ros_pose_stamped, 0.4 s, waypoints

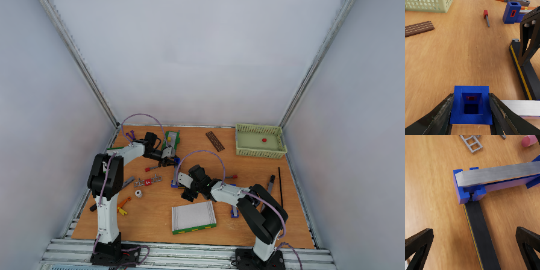R 295 33 51, 31 59 -75, 95 -27 18, 91. L 424 96 77, -1 -86 -51, -100 0 1, 36. Camera -51 -64 895, 63 2 -77, 3 -100 0
right_pose: {position: {x: 0.2948, y: 0.0329, z: 0.0512}, orientation: {x: -0.728, y: -0.586, z: -0.325, w: 0.141}}
right_gripper: {position: 0.0915}
left_pose: {position: {x: 0.4238, y: 0.0963, z: 0.0770}, orientation: {x: 0.616, y: -0.615, z: 0.346, w: 0.351}}
left_gripper: {position: 0.0359}

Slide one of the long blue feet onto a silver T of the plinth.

right_pose: {position: {x: 0.2947, y: 0.0329, z: 0.0510}, orientation: {x: -0.729, y: -0.586, z: -0.326, w: 0.141}}
right_gripper: {position: 0.0924}
left_pose: {position: {x: 0.4242, y: 0.0970, z: 0.0865}, orientation: {x: 0.611, y: -0.614, z: 0.353, w: 0.353}}
left_gripper: {position: 0.0000}
